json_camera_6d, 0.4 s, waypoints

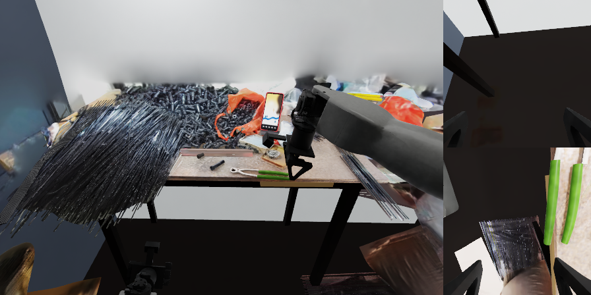R 211 67 663, -10 84 53, 15 -51 85, 68. L -243 417 774, -11 12 99, 99 12 10, 89. Base. Camera 480, 0 -86 -52
{"right": {"position": [0.211, 0.067, 0.663], "rotation": [-0.982, -0.170, 0.077, 0.155, -0.511, 0.846], "gripper": 0.068}, "left": {"position": [-0.243, 0.417, 0.774], "rotation": [0.110, -0.985, 0.130, 0.987, 0.123, 0.100], "gripper": 0.089}, "base": [0.000, 0.000, 0.000]}

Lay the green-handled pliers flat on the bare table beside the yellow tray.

{"right": {"position": [0.211, 0.067, 0.663], "rotation": [-0.982, -0.170, 0.077, 0.155, -0.511, 0.846], "gripper": 0.069}, "left": {"position": [-0.243, 0.417, 0.774], "rotation": [0.110, -0.985, 0.130, 0.987, 0.123, 0.100], "gripper": 0.089}, "base": [0.018, 0.009, 0.000]}
